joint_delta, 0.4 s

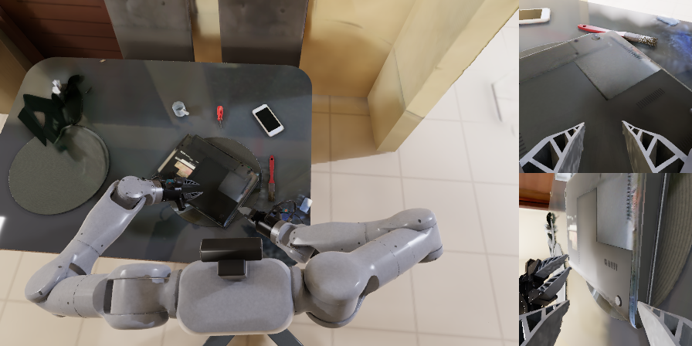R joints -31 -29 -32 -128 140 -29 7, 271 -2 97, 52 72 -47, -24 -40 -88, 52. L joints 85 -27 -60 -99 -31 10 -45, 368 161 77, 27 -74 -61, -94 -35 1, 30. Camera -38 -47 1188, 39 -1 -92, -3 -100 0

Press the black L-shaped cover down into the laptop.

R532602474424463528483531 L594647426466391428498553
